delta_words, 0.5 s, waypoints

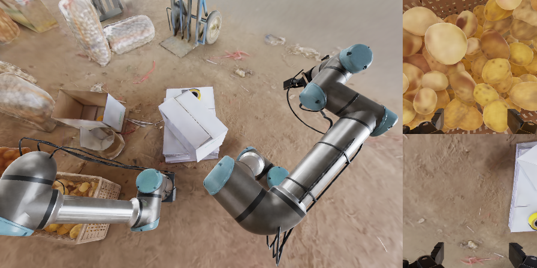R 419 583 533, 0 88 47, -100 -1 1, 87. L -927 1033 24, -5 100 -7, 92 2 -40, 86. Camera 1299, -1 89 45, 100 2 0

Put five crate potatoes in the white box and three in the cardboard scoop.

R open 1 L right 29 down 12 near 61 tipnear 3 cw 2 open 1
